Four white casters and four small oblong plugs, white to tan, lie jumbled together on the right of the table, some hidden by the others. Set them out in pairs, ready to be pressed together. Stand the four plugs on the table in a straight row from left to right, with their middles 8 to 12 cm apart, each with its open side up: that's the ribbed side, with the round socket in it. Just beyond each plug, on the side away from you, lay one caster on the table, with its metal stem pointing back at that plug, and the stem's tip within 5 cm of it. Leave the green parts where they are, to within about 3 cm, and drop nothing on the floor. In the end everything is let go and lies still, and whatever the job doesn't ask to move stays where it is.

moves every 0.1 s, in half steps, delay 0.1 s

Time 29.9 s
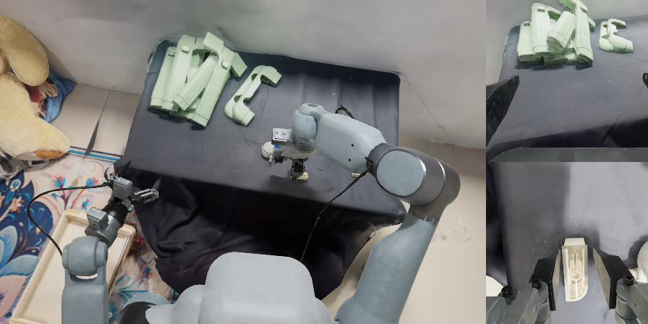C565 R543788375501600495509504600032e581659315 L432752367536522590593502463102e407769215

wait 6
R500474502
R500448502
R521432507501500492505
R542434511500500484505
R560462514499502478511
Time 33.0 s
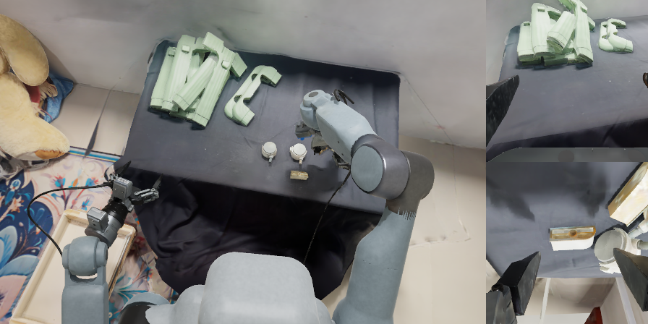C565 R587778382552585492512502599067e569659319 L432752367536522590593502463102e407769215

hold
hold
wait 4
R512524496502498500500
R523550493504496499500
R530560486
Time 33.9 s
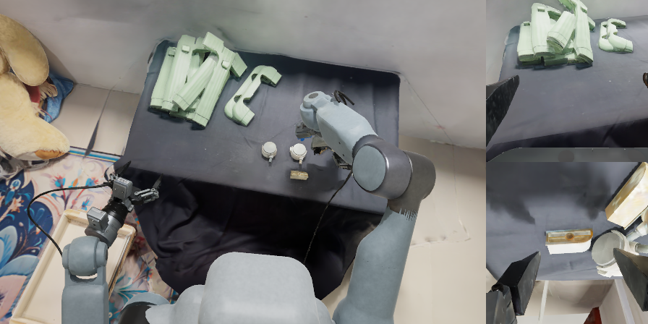C565 R589782383552585495511500599067e571661319 L432752367536522590593502463102e407769215

R527554487
R519532493
R512520496
R506508499500500500478
R504504499500500500478
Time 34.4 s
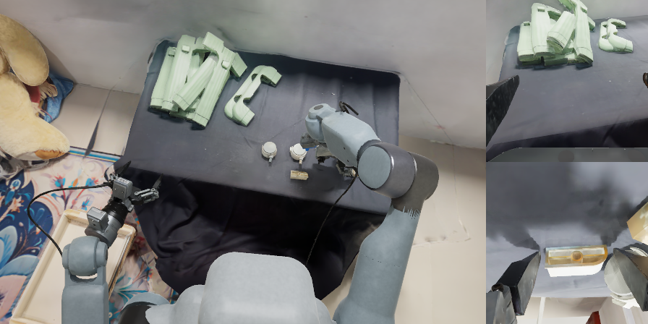C565 R593790381551586494510501599062e574665321 L432752367536522590593502463102e407769215

R504500501500500500483
R504500501500500500490
R502500500500500500490
R502500500500500500490
R502478500
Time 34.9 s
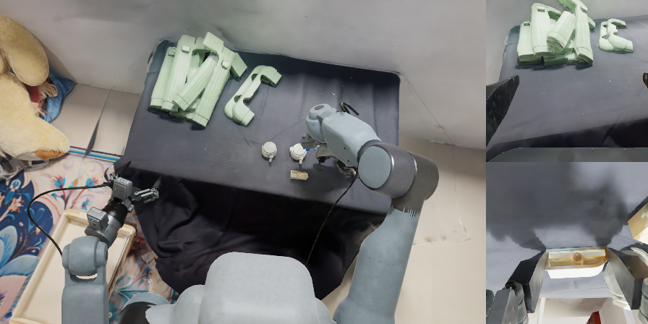C565 R593790381551586494510501599056e575663320 L432752367536522590593502463102e407769215

R500458500
R500428502
R500414500
R500442502
R498480500
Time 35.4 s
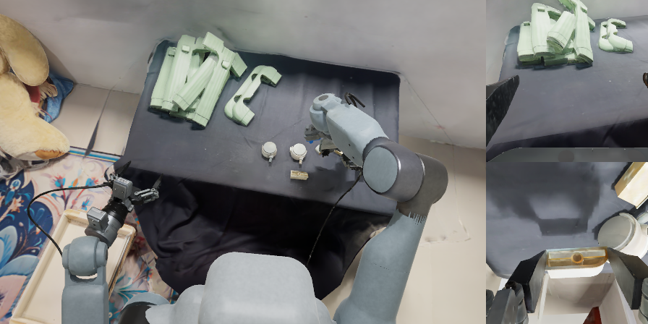C565 R593776381551586495511500599056e574657317 L432752367536522590593502463102e407769215

R498502496
hold
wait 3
R482500498509508507490
R461500497520518516490
R451498498525522519490
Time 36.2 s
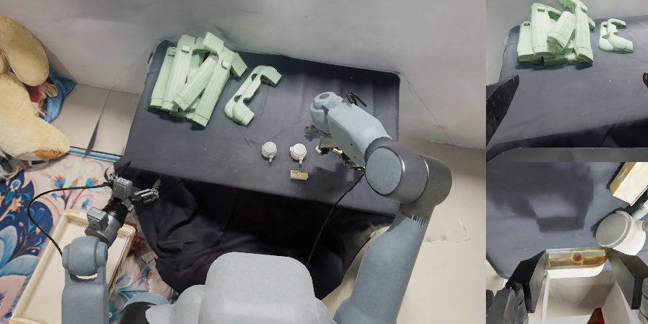C565 R590776381547588497517494598056e575654314 L432752367536522590593502463102e407769215

R449498496523522519490
R457496495522520517490
R463494497524522517490
R463496495522522517490e482462470
R461496495522522515490e490468473
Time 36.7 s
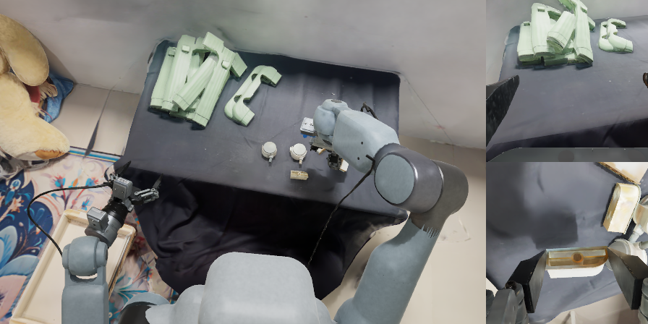C565 R577776381530595508540480589056e576647307 L432752367536522590593502463102e407769215

R461496495522522515490
R459498493522520517490
R453498492523520519490e507478473
R451498492523522519490e491474475
R459496493522520515490
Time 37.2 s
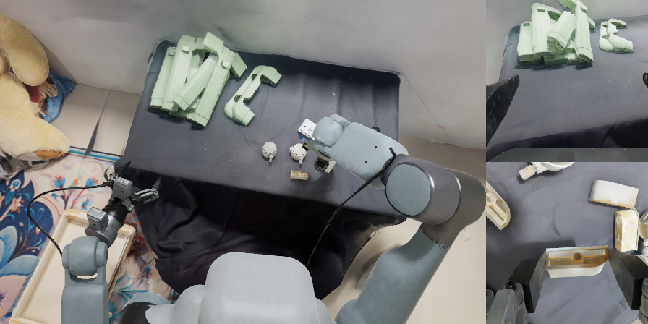C565 R565776381517595524561470573056e578642302 L432752367536522590593502463102e407769215

R459500491522520517490
R453500492523522519490
R453500492523522519490
R451498492523520519490
R450500490521520520490
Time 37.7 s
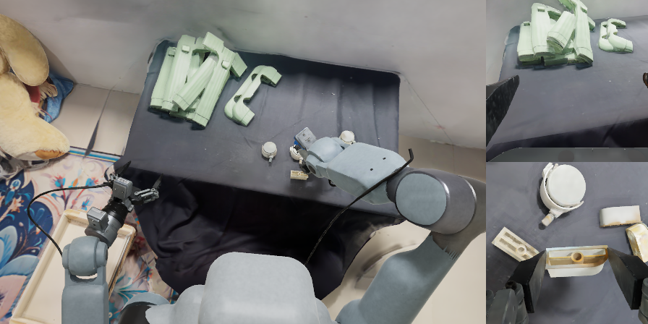C565 R555775380508590542579469552056e582640298 L432752367536522590593502463102e407769215

R452500490521520520490e539520503
R452500490523522519490e544528511
R448504488521522520490
R446504487521520520490
R450502490521520520490e520540530
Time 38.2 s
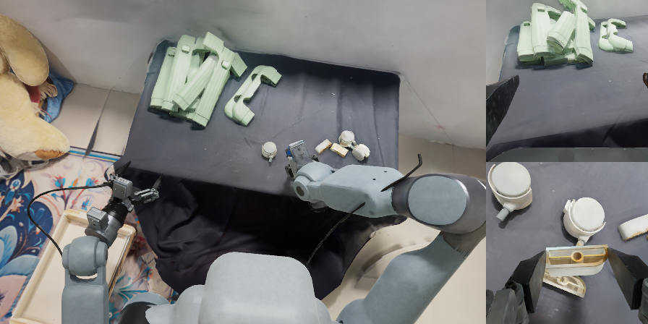C565 R543774380504580559593475528056e587646301 L432752367536522590593502463102e407769215

R450504488520520518490e523550537
R448504488521522520490
R448504488521520522490
R450506488521520520490e488560552
R450506490520522518490e487572558
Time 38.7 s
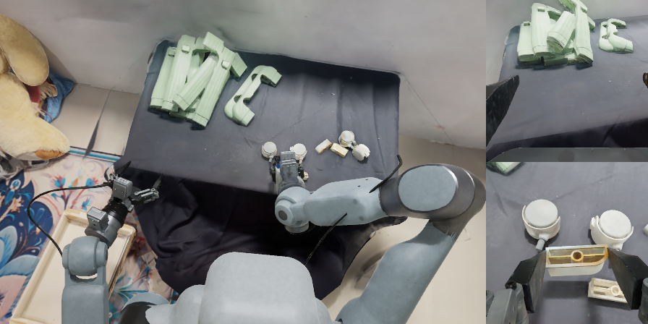C565 R532774380505567575599488504056e586657311 L432752367536522590593502463102e407769215

R448522488519520520490
R457530491516516518490
R475526495509510509490e483564539
R490522499504504503490e511560523
R498526498
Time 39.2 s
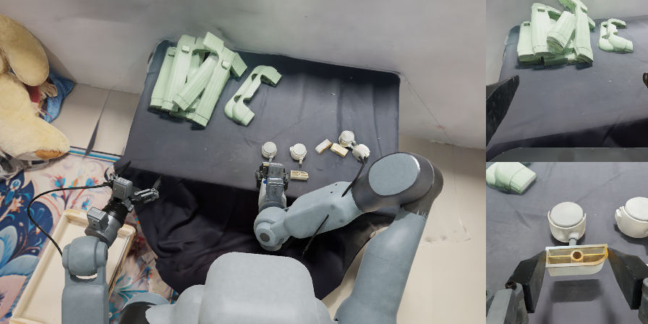C565 R524779378506558582600500492056e582672322 L432752367536522590593502463102e407769215

R502526500
R502520502e521546509
R502516502e533554506
R504518498
R500514500
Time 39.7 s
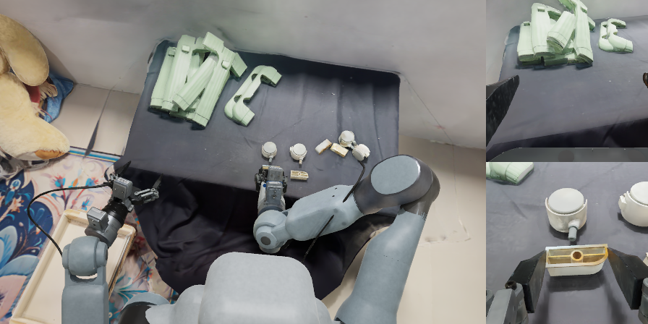C565 R524784378506558581600500492056e586682324 L432752367536522590593502463102e407769215

R500512502e520542501
R502512502e526548501
R504510499498502500514
R500500502500502500513
R502498502500502500510
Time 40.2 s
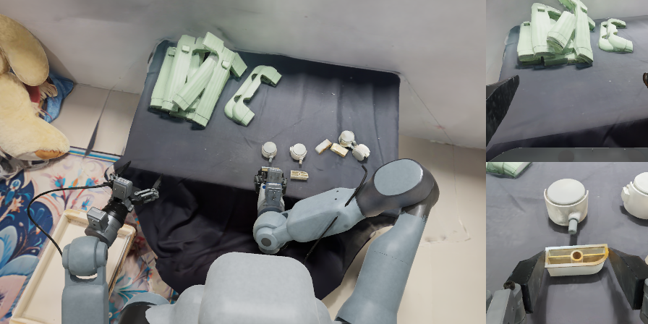C565 R524786378507558581600500492065e589688324 L432752367536522590593502463102e407769215

hold
hold
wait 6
R499478490
R497456480
R507436489496492499500
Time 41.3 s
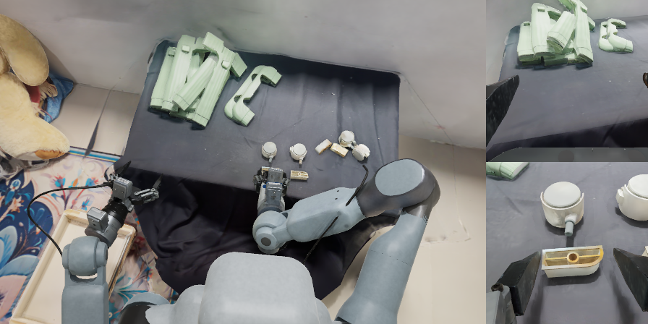C565 R524782376508558581600500490067e593686321 L432752367536522590593502463102e407769215

R522430501491486495500e578454446
R544452515489480491495e599460425
R552482515483472490495
R567500516480472488492
R569498521480474488494
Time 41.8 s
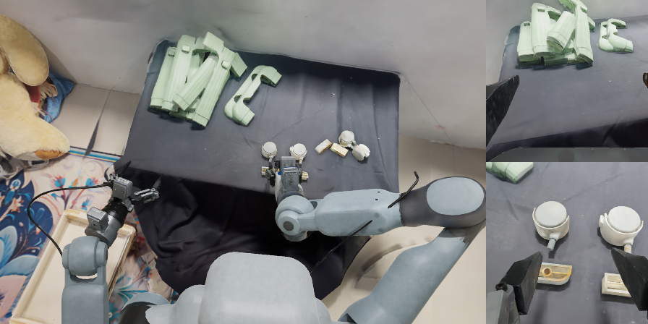C565 R535774378497569573599492512062e610677307 L432752367536522590593502463102e407769215

R572500523480474488492
R572498527482474488495
R574498527482476488493
R574498527482476488495
R574498527482474486493
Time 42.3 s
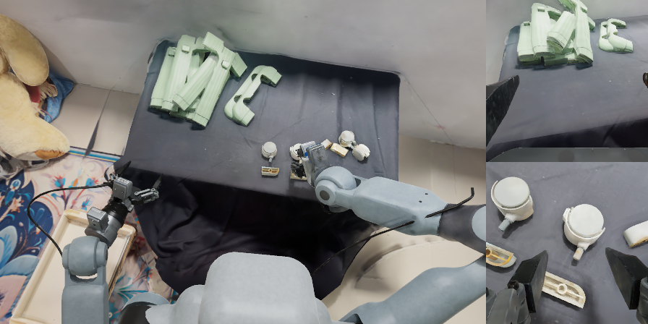C565 R551775383488581557591486539052e621671292 L432752367536522590593502463102e407769215

R576500527480474486495
R576498527480476488493
R576498529482476488495e465450509
R574500527482476486493e448440523
R580496528482474484495
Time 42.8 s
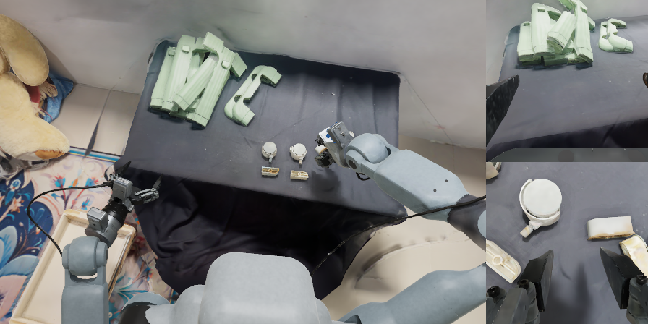C565 R567776387485592537576486564042e618665290 L432752367536522590593502463102e407769215

R555498519489488491500
R547498518491490493495e455470526
R539506509487482492495e440464534
R553498517488484487500
R536498514495492493500
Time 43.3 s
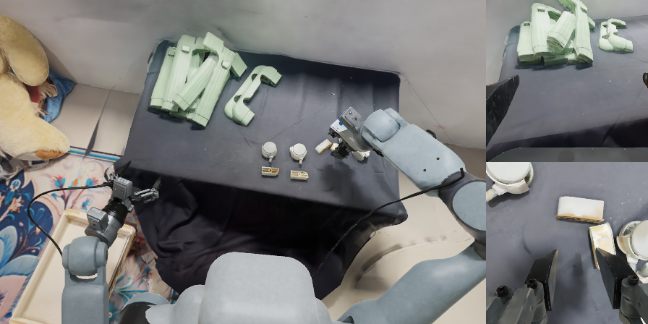C565 R579776391488596524564489576035e607657297 L432752367536522590593502463102e407769215

R524500511496494497500
R521504503494492497500e457482524
R523502507493492495500e451480526
R527498505495492495500
R523498507496494497500
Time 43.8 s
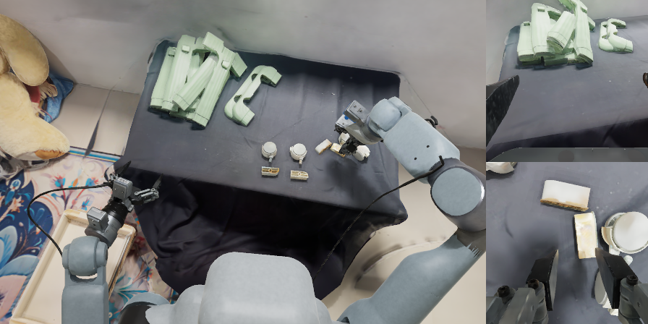C565 R583776393489598519559490580035e600655302 L432752367536522590593502463102e407769215

R519502504496494497500e476498517
R515502506496494497500e472496518
R517502504496494497500
R512502502
R506502499
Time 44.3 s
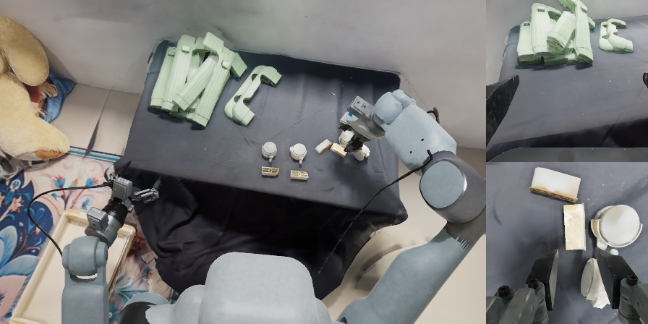C565 R587776394491598516555492583035e596656305 L432752367536522590593502463102e407769215

hold
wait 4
R496528502
R493554507498500502500
R491562507
R494552513
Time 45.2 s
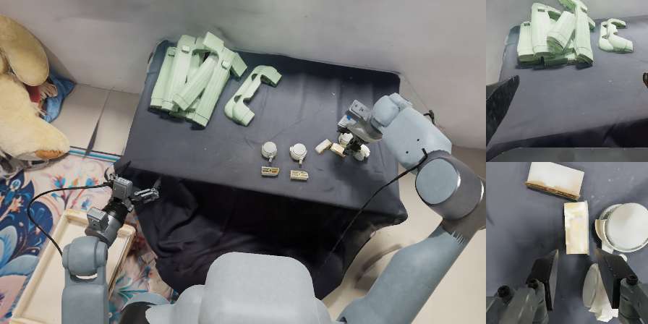C565 R586785394490598514555494583035e596659308 L432752367536522590593502463102e407769215

R493532511
R497518506
R499504506502500502477
R499500504502500500477
R498498502502500500483
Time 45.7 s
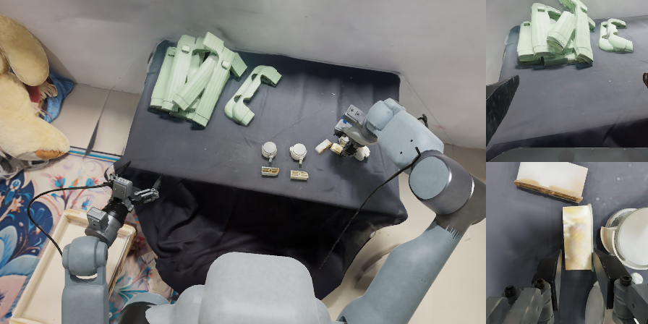C565 R586790396490598515555493583023e596663311 L432752367536522590593502463102e407769215

R498498500500500500490
R498498500500500500490
R498498502500500500490
R498478502
R498458502
R501430504
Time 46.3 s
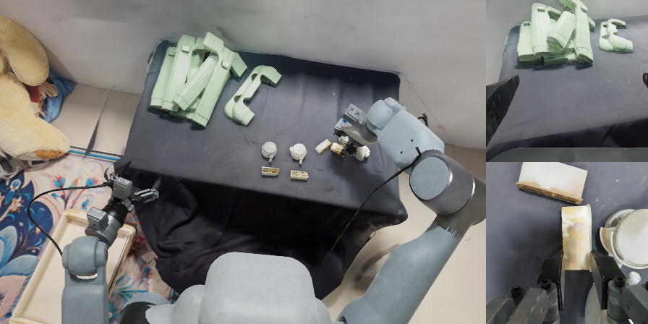C565 R585786396490598515555493583023e596661309 L432752367536522590593502463102e407769215

R502418500
R502444502
R502480502
R501502496
R501502496
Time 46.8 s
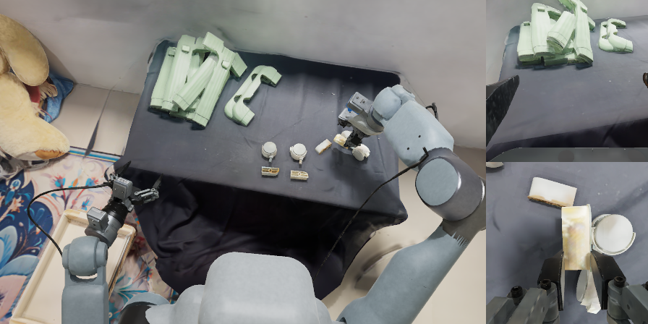C565 R585775396490598515555493583023e595655305 L432752367536522590593502463102e407769215

R502502498
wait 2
R490502481500516500490
R479504462500532498490
R465504448500534498490
R463506446500534498490e475458477
R463506446498534500490e460456483
R475506447498534496490
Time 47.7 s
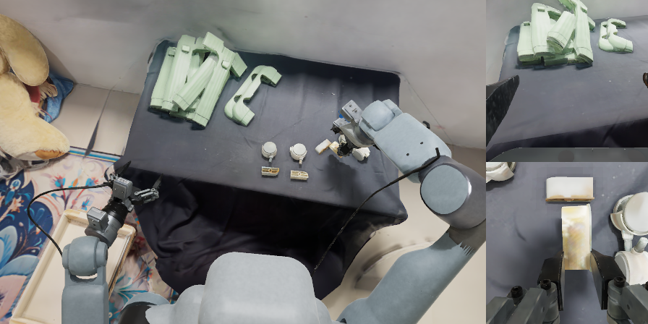C565 R578776386496598518578492562023e592648301 L432752367536522590593502463102e407769215

R475506447499536496490
R469506448499536496490e448462488
R465506448498534498490e434460492
R476506451499534496490
R482518454499532496490
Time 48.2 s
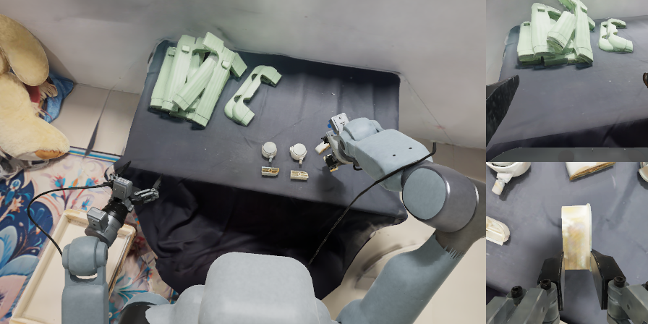C565 R572778374504598517594491532023e583641298 L432752367536522590593502463102e407769215

R481528460499524496490
R486526472500516498490e515510506
R494528483498508498490e539522509
R493528493
R494526497
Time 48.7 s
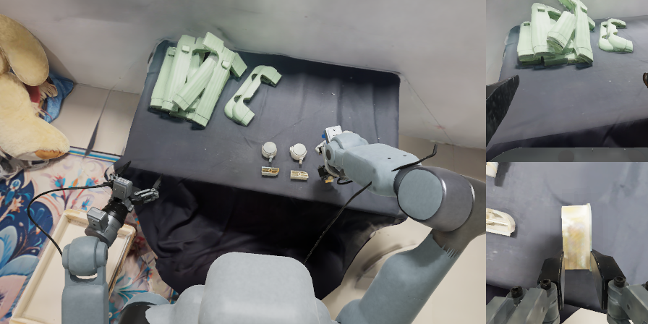C565 R569784368508598516597489520023e582641299 L432752367536522590593502463102e407769215

R498518502
R499514504e533520506
R499512504e537522503
R496514502
R496514502
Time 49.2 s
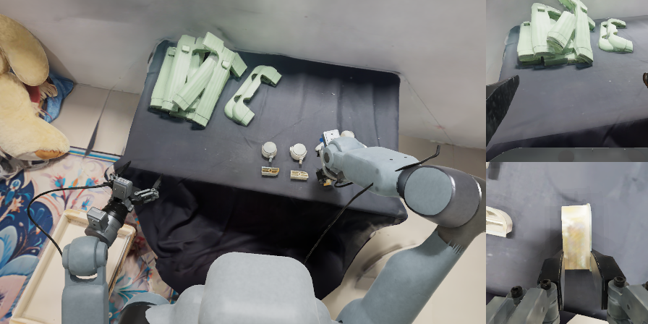C565 R569788368508598515597489520023e586645301 L432752367536522590593502463102e407769215

R500510502
R500504502502500500514
R500502502502500500513e512506498
R500502500500500500510e512506498
hold
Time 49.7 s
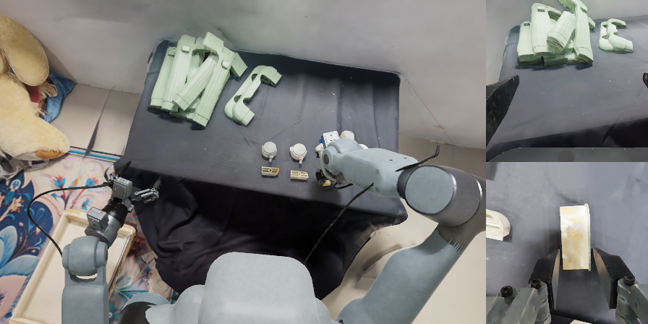C565 R569789368508598516597489519034e588646302 L432752367536522590593502463102e407769215

hold
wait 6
R498474498
R496446497
R496430501502490504500
R500432502505480507500
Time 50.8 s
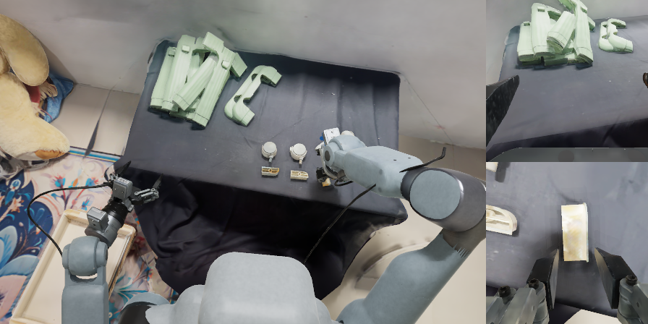C565 R569781369507598517597489523034e590644298 L432752367536522590593502463102e407769215

R504462501506474513506
R504490503506468515506e537502471
R506506499504466516508e522504483
R510504501504464514500
R513502504504466514506
